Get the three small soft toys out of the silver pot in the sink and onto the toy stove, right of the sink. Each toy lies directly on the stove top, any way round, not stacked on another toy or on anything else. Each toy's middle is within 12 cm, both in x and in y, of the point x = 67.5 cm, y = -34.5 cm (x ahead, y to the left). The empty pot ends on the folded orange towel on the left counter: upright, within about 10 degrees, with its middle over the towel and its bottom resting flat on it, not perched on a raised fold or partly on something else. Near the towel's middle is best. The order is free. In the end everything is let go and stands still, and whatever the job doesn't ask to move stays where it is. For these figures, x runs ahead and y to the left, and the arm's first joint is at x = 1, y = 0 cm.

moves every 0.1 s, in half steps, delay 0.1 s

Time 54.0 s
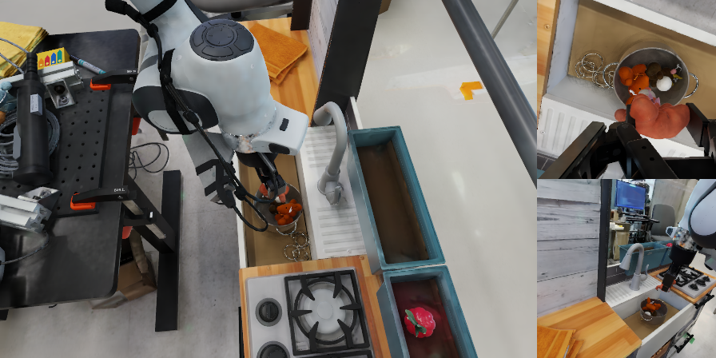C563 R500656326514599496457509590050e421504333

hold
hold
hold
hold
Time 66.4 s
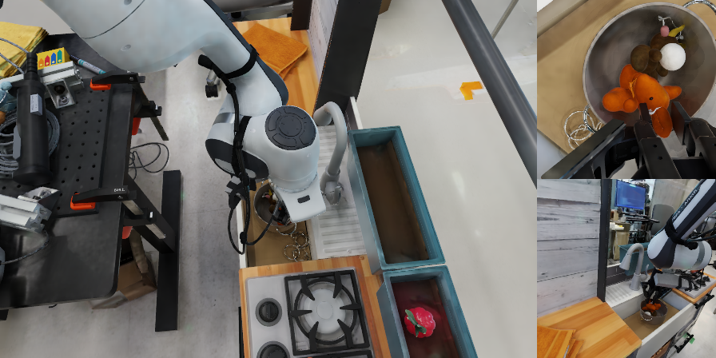C563 R514686325506599508544490589026e430539333

R508502500501502496474
R505502497500502498476
R503500497500500498484
R493470496500500498485
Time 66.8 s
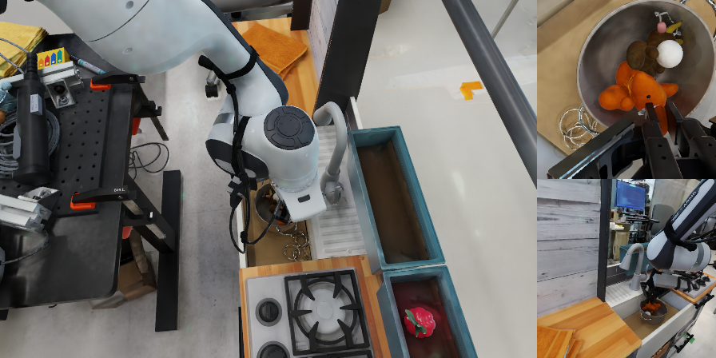C563 R515686326508599508545489589015e430539333

R482440498500500500486
R476412496500498502486
R470386497
R456362494
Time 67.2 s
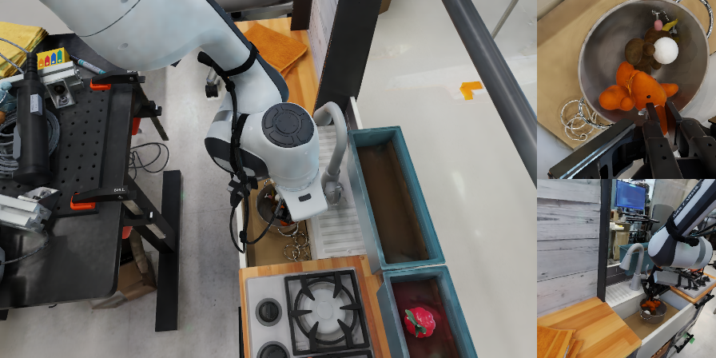C563 R517682325510599508545488588014e429535332

R441348488501496504490
R434338482501496506490
R436376485500496508490
R436374483500494508490
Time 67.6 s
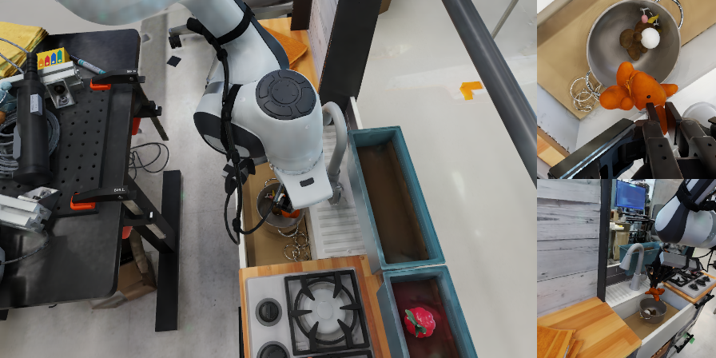C563 R517664324513599508546487588014e427520331

R439412488500494510490
R445440491500494510490
R450464496500494510490
R455480498500494508490
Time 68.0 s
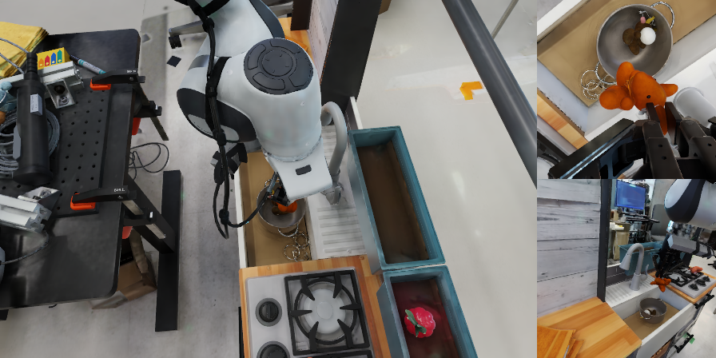C563 R514652322512599509547487587014e423509331

R459486498500494508490
R467486498499494506490
R478486499499496504490
R490488500
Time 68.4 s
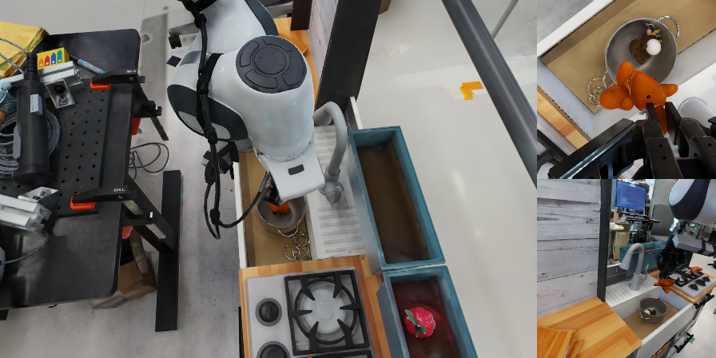C563 R510651321509599509545488588014e422507331

R498494501
hold
R503504503
R504506501
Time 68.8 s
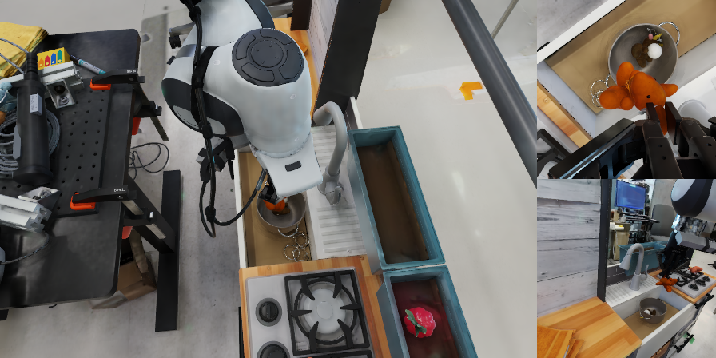C563 R508649322508599509544488589014e421505331

R504506499
R505506497
R505506497
R504506499
R506506499
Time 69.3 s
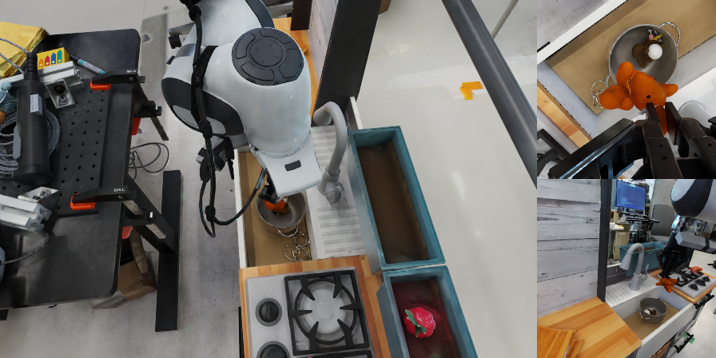C563 R508650322508599508544489589014e421505331

R506506499
R515500473496492499490
R524492444493484496490
R534486420491476496490
R538484408491472496490
R541484405491470496490
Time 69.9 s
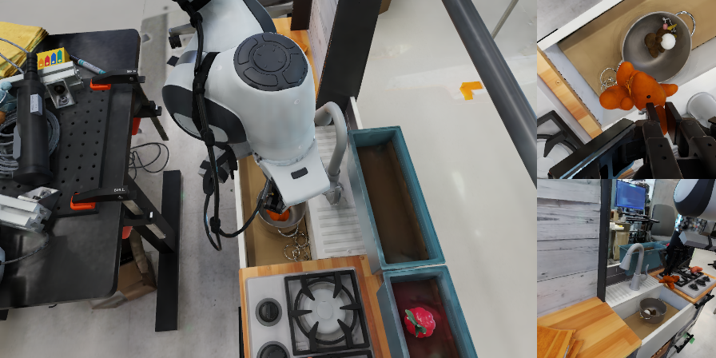C563 R510648314509599505538492592014e421505330

R541486405491468496490
R532494434495476497490
R534496436495476497490
R535496432493472496490
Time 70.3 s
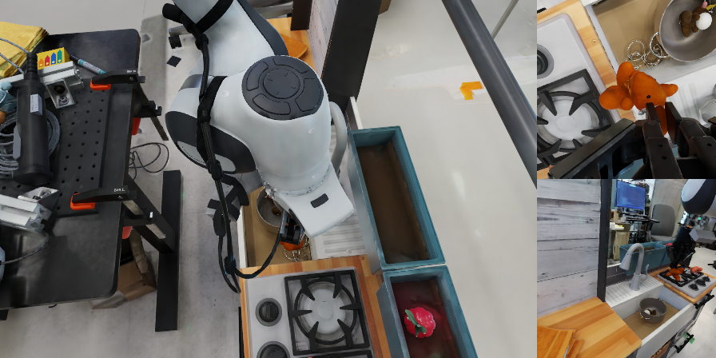C563 R515645301512599501525496597014e421506325

R538494427491468496490
R540494417489466495490
R542494411489462495490
R539496425491468496490
